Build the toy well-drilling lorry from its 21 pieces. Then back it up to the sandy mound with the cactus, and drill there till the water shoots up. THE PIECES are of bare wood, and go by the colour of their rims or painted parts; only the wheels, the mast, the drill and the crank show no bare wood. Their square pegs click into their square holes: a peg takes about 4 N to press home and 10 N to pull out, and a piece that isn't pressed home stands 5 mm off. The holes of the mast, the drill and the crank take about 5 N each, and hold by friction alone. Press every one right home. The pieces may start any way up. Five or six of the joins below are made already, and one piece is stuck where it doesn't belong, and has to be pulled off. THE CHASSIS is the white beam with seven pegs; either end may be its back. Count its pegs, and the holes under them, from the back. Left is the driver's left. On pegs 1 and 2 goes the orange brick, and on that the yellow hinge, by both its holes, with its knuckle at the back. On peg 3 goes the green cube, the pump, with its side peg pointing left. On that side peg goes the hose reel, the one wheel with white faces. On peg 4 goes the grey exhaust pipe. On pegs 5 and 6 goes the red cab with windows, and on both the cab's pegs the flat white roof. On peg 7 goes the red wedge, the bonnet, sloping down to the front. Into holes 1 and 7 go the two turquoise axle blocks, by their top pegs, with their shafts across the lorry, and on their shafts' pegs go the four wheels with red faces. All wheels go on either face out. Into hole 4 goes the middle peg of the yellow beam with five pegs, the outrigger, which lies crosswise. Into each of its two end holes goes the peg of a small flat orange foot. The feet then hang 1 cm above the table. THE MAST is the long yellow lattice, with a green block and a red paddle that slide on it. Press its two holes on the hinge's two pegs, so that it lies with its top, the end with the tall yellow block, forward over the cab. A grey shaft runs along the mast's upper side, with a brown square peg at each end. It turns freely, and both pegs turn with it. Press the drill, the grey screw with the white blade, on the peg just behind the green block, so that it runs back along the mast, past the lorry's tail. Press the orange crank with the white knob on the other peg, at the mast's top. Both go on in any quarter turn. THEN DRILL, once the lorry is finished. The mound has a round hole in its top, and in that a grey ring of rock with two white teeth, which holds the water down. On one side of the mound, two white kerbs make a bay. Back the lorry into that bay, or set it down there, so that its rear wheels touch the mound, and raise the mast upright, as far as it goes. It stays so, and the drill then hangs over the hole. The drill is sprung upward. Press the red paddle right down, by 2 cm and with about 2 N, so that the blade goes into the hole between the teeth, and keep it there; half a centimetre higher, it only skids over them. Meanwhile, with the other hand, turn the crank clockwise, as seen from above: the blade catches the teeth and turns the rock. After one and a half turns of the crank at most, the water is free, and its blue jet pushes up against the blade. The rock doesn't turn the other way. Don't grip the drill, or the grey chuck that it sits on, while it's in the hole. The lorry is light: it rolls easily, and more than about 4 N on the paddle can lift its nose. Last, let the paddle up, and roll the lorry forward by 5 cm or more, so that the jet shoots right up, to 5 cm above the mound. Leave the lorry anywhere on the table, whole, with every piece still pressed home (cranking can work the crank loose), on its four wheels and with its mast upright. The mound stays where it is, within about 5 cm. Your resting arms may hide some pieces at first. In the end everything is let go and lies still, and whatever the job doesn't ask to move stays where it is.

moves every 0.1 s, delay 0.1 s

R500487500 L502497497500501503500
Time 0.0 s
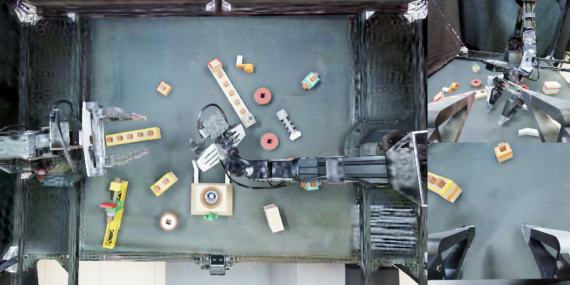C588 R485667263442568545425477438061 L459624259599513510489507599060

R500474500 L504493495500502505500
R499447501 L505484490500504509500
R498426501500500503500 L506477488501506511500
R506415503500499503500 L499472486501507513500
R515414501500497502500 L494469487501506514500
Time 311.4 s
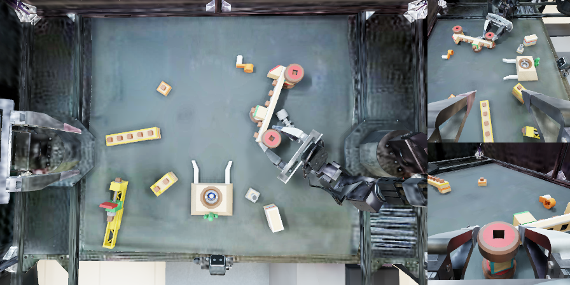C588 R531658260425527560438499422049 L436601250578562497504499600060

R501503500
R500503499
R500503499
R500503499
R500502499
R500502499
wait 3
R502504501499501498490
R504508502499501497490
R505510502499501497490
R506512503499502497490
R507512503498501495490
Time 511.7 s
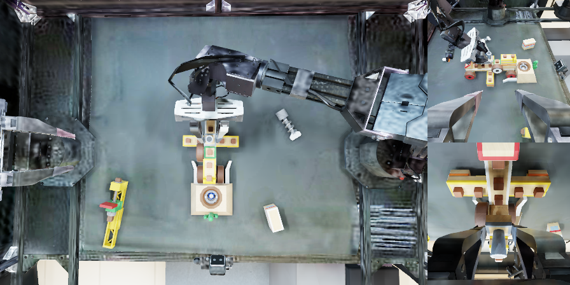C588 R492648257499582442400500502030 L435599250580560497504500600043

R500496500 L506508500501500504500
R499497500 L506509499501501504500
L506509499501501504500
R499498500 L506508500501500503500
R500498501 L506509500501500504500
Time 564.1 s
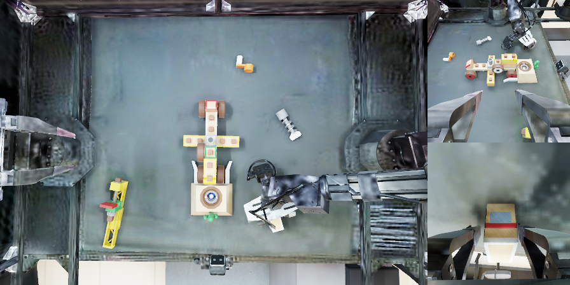C588 R536672202512587451403500474043 L435599250580560497504500600043

R501502500500500499461 L506508499500501504500
R501503500500500499470 L506508500501501504500
R501503500500500499470 L506508500501500503500
R501502500500500499470 L506508500501500503500
R501502500 L506508499501501503500
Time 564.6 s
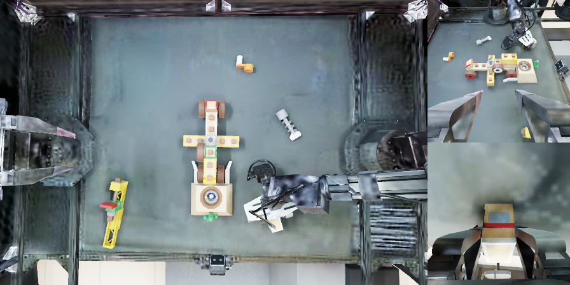C588 R536672202513587451403500474031 L435599250580560497504500600043

R501502500 L506508499501501504500
R501502499 L506508499500500503500
R500503500 L506508499500500503500
R501502500 L506508499501500503500
R501502500 L506508499501501503500
R501502499 L506508499501501504500
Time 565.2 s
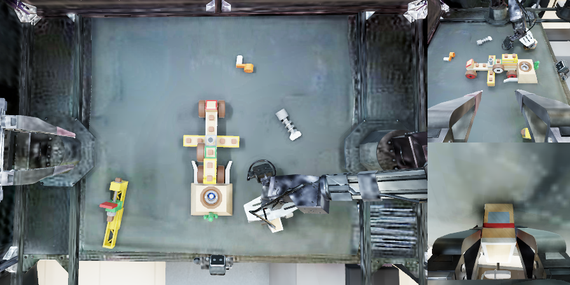C588 R536672202513587451403500474031 L435599250580560497503500600043

R501503500 L506507500501501503500
R502503500 L506508500501500503500
R500502500 L506509500501500504500
R501502500 L506508500501500504500
R501503500 L506508500501501504500
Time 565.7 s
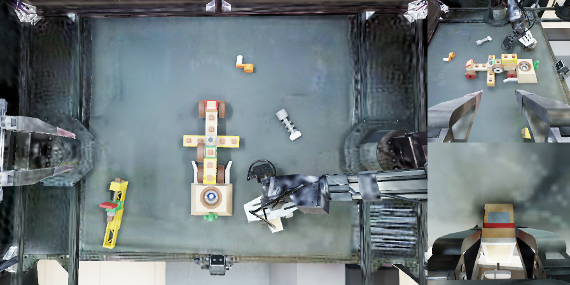C588 R536672202513587451403500474031 L435599250580560497503500600043

R500502500 L506508499500501503500
R501503500 L506508500500500503500
R501503500 L506508501500500503500
R501502500 L506508500501500503500
R502503500 L506508501501500504500
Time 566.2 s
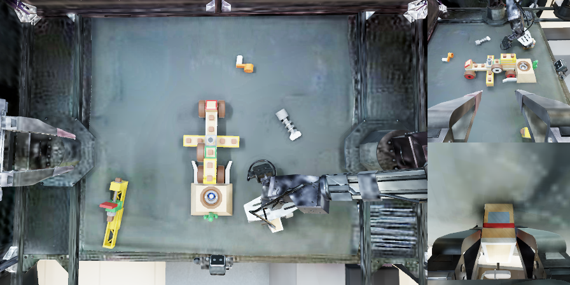C588 R536672202513586451403500474031 L435599250580560497504500600043

R501502500 L506508499501500504500
R500502500 L506508499500500503500
R500502500 L506508499501501503500
R500503500 L506508499501501503500
R500503500 L506508500501501503500
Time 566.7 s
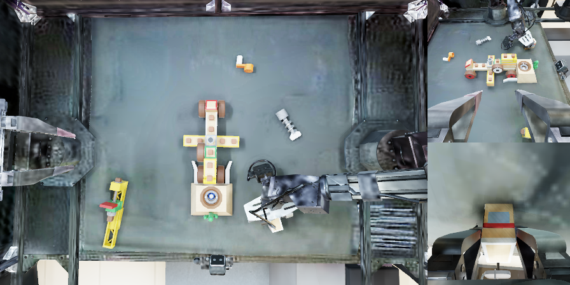C588 R536672202513586451403500474031 L435599250580560497504500600043

R501502500 L506508500501500503500
R501502500 L506508500501500503500
R501502500 L506508499501500504500
R500502500 L506509499500501504500
R501503500 L506508499500501503500
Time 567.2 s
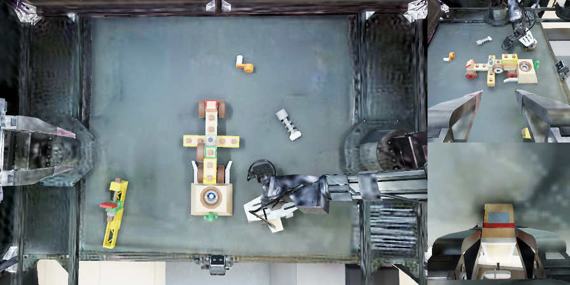C588 R536672202513586451403500474031 L435599250580560497504500600043

R500503500 L506508500500500503500
R500502500 L505508500501500504500
R500502500 L506508499501501504500
R500503500 L506508499501501503500
R498489501500500500490 L506507500501500503500
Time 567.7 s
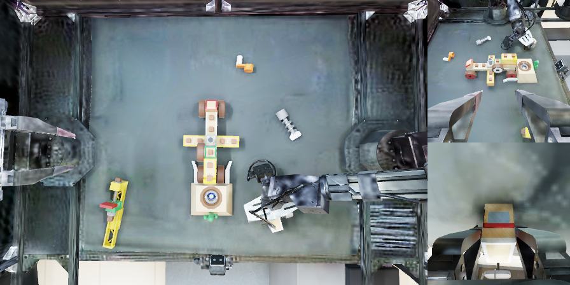C588 R536672202513586451403500474031 L435599250580560497504500600043

R495475502500501501490 L506508499500500503500
R473462506498503508490 L506508499501501504500
R451454510497506515490 L506508499501501503500
R437451517497508519490 L506509499501501504500
R434449521497509521490 L506508500500500503500
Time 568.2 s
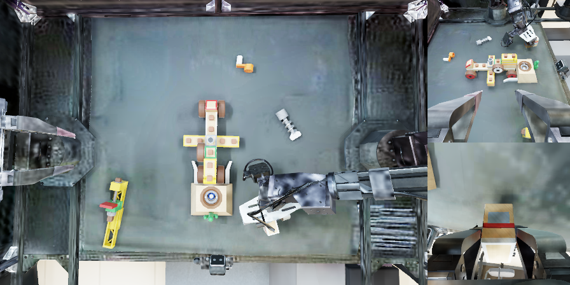C588 R528662203505586450403492477031 L435599250580560497503500600043

R436446525498509522490 L506508499500500503500
R437444527498509522490 L506508500501500504500
R440441530499508523490 L506508499501501504500
R443438532499508523490 L506508499501501503500
R448435535500509523490 L506508499501501503500
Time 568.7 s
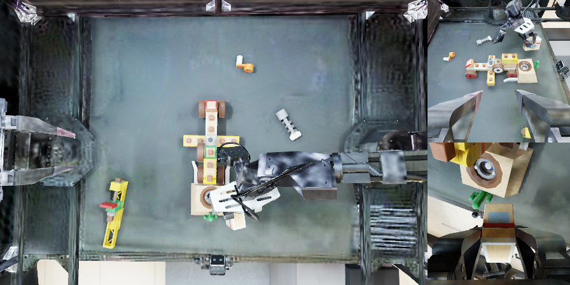C588 R503642214474582449407465490031 L435599250580560497503500600043

R451433537500509522490 L506508499501501503500
R455435545501508520490 L506508499500501504500
R458439551502508517490 L506508500501501504500
R468465561501506504490 L506508500501500503500
R477493566501503492490 L506507500501500503500
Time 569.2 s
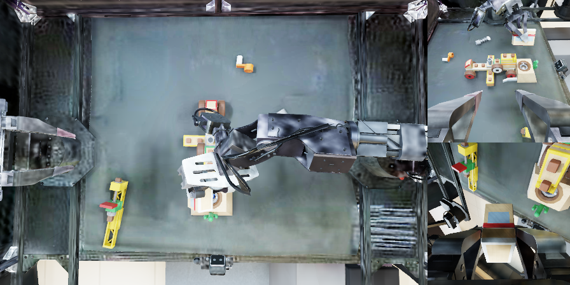C588 R485619231450573454418443500031 L435599250580560497504500600043

R493524567500502479490 L506508499500500503500
R505538562499501473490 L506508499500501503500
R515544556497500471490 L506508499501501503500
R521543554497500471490 L506507500501500503500
R521536548497501475490 L506508500501500503500
